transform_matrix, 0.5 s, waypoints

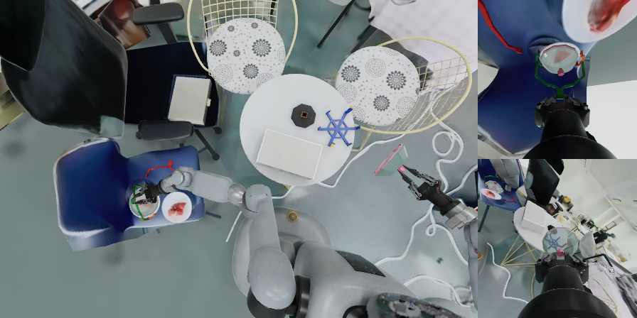R 415 -239 199, 61 61 -50, 75 -26 61, 24. L 77 791 -74, -52 78 -36, -85 -52 9, 22. Camera 221 327 1141, 12 2 -99, 20 -98 0
right matrix: -0.243 0.751 0.614 0.415 0.751 -0.256 0.609 -0.239 0.614 0.609 -0.502 0.199; gripper: 0.024
left matrix: 0.117 -0.848 -0.516 0.077 -0.349 -0.522 0.778 0.791 -0.930 0.089 -0.357 -0.074; gripper: 0.022

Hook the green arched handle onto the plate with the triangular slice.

right matrix: -0.243 0.750 0.615 0.415 0.751 -0.256 0.609 -0.239 0.614 0.609 -0.501 0.199; gripper: 0.000
left matrix: 0.189 -0.849 -0.494 0.066 -0.311 -0.528 0.790 0.784 -0.932 0.004 -0.363 -0.081; gripper: 0.000
